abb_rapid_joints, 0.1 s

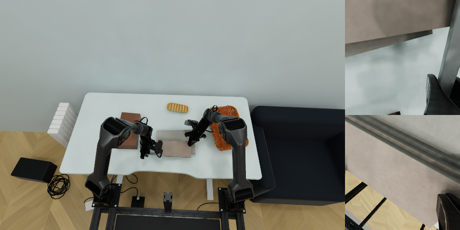R joints 14 134 -78 36 61 -29, 298 -108 76, -41 41 -82, 21 -83 -52, 0. L joints -31 124 -57 -5 37 70, 234 141 50, -21 0 -98, -97 15 21, 14. Camera -159 -10 1138, 52 1 -85, 4 -100 1
T_ROB_R: MoveAbsJ [13.8,133.8,-78.0,35.6,61.1,-28.5], vmax, fine, tool0;
T_ROB_R: g_MoveTo 0.0;
T_ROB_L: MoveAbsJ [-30.6,124.4,-57.1,-5.4,37.2,70.4], vmax, fine, tool0;
T_ROB_L: g_MoveTo 13.7;

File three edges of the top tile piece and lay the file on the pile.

T_ROB_R: MoveAbsJ [14.0,133.8,-77.7,35.7,59.2,-28.6], vmax, fine, tool0;
T_ROB_L: MoveAbsJ [-32.3,120.3,-54.7,-4.1,38.1,65.3], vmax, fine, tool0;
T_ROB_L: g_MoveTo 7.0;
